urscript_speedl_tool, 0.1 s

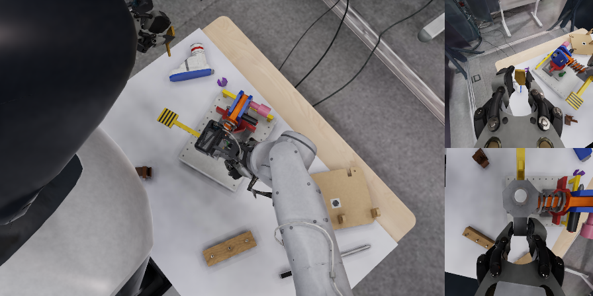R 23 974 244, -40 88 26, 51 -3 86, 28. L -123 864 503, 85 47 24, 27 0 -96, 21. Camera 1115, 0 96 26, 100 0 0

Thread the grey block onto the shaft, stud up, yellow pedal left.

speedl(in_tool([-0.001, 0.027, -0.001, 0.00, 0.00, 0.00]), a=5) # right
rq_move(255) # right
speedl(in_tool([0.000, 0.000, 0.000, 0.00, 0.00, 0.00]), a=5) # left
rq_move(255) # left
